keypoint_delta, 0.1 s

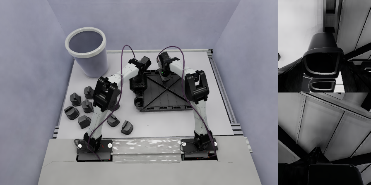R 176 941 620, -10 96 25, 93 0 36, 0. L -9 880 516, 0 99 14, 100 -1 5, 61. Camera 960, 0 87 49, 100 1 0

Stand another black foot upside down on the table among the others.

R504522489505504488505504488 L499464497471496508553500513
